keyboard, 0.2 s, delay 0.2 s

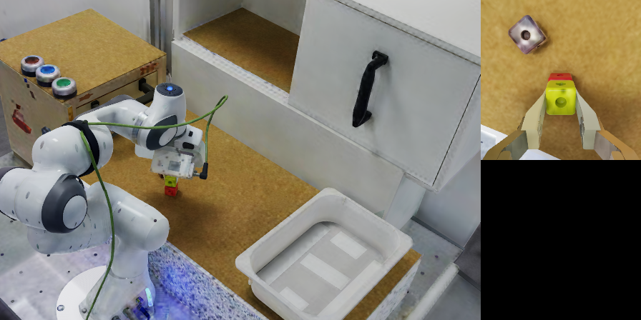R -115 1214 1292, 1 100 10, 98 0 -17, 33. Camera 1275, 5 66 75, 100 -7 0

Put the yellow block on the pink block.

> a1 x33
